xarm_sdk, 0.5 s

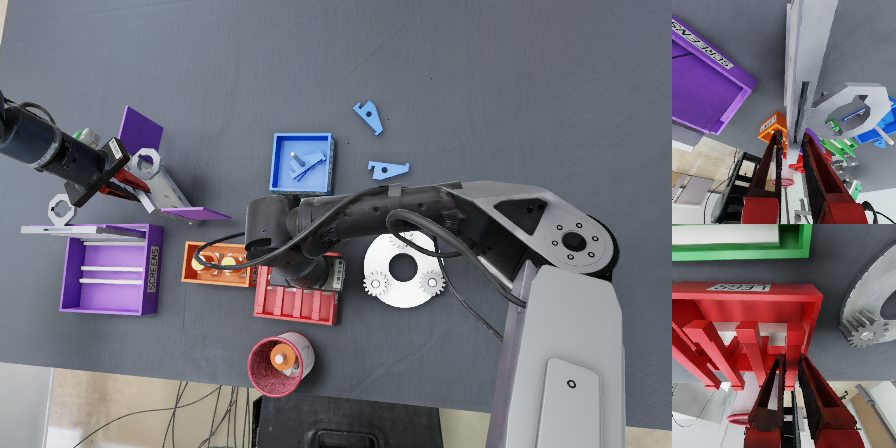R 277 -61 71, -27 2 -96, -7 -100 0, 12. L 427 229 144, -19 -17 -97, 65 -76 1, 18. Camera 297 -210 676, 13 19 -97, 1 -98 -19
right.set_servo_cartesian([277.2, -60.8, 71.1, 179.8, 15.5, -4.3])
right.set_gripper_position(122)
left.set_servo_cartesian([426.7, 229.1, 144.3, 179.5, 14.9, 40.4])
left.set_gripper_position(186)

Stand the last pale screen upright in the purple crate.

right.set_gripper_position(0)
left.set_servo_cartesian([426.2, 228.7, 144.4, 179.5, 15.1, 40.4])
left.set_gripper_position(0)
